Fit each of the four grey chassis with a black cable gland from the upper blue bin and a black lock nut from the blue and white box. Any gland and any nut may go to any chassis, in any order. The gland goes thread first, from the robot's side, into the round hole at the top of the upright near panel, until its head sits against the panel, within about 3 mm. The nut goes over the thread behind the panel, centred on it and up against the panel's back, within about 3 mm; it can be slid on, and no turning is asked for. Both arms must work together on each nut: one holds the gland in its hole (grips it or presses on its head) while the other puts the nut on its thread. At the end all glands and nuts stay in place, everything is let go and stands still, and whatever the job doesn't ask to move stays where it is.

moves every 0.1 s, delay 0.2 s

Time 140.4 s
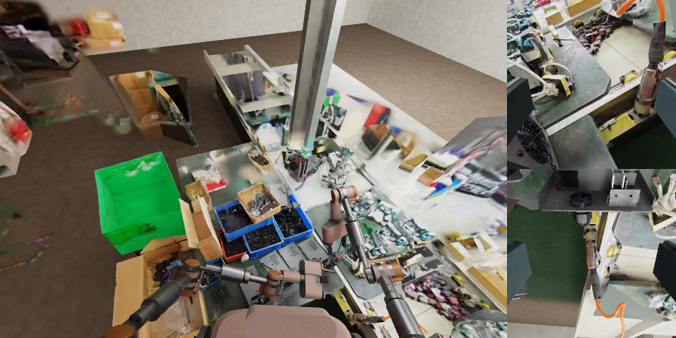C546 R598771381517591461588504548077e613734339 L590778347593538503493526404078e439735344

hold
hold
hold
hold
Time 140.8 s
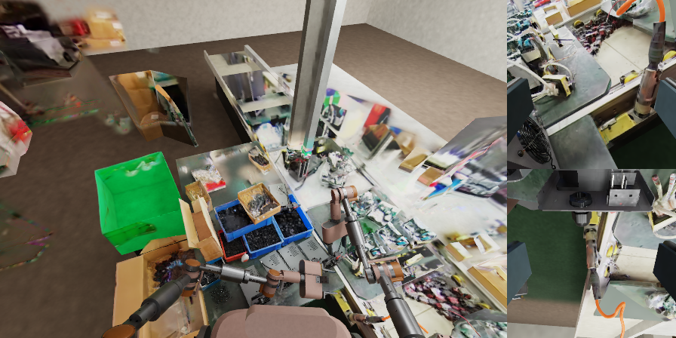C546 R598771381517591461588504548077e613734339 L590778347593538503493526404078e439735344

hold
hold
hold
hold
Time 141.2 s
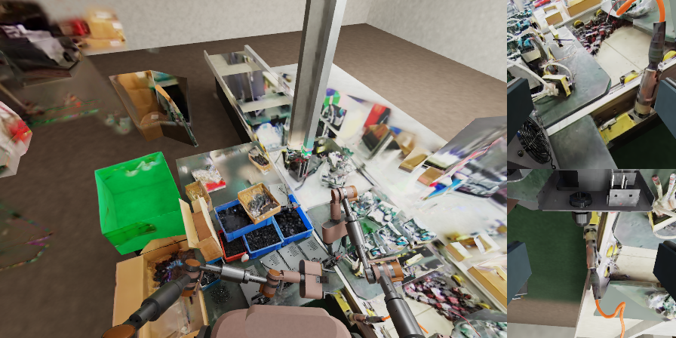C546 R598771381517591461588504548077e613734339 L590778347593538503493526404078e439735344

hold
hold
hold
hold
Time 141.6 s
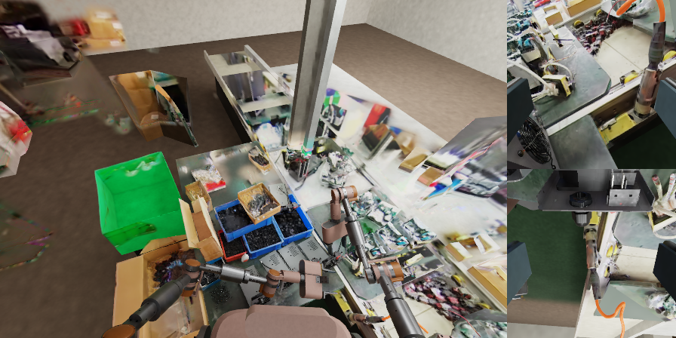C546 R598771381517591461588504548077e613734339 L590778347593538503493526404078e439735344

done
